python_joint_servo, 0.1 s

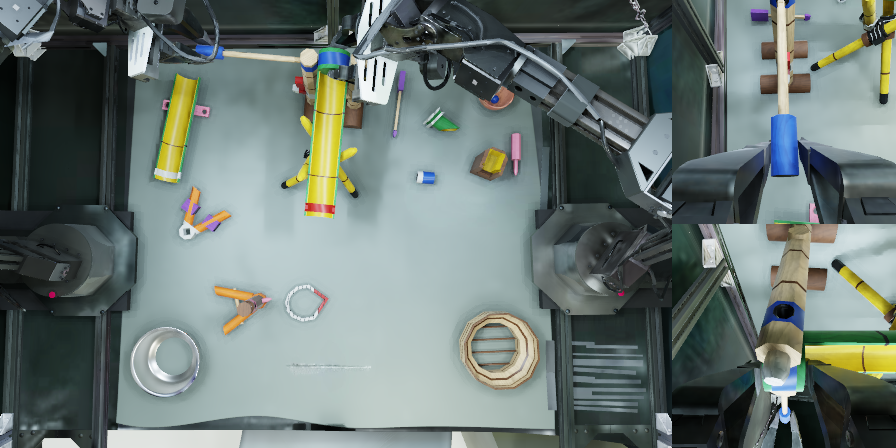R joints -38 16 -9 12 53 143, 302 -3 197, 17 49 -85, -99 10 -13, 30. L joints 68 4 14 136 -66 -89, 323 196 183, -6 -66 -75, -99 11 -2, 17. Camera 3 -2 854, 7 0 -100, 0 -100 0
right.servo_j([-0.664, 0.279, -0.158, 0.211, 0.918, 2.488])
right.gripper.move(0.030)
left.servo_j([1.192, 0.062, 0.244, 2.379, -1.160, -1.552])
left.gripper.move(0.017)

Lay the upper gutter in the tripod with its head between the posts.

right.servo_j([-0.664, 0.280, -0.149, 0.212, 0.915, 2.487])
right.gripper.move(0.000)
left.servo_j([1.167, 0.069, 0.237, 2.386, -1.144, -1.573])
left.gripper.move(0.000)
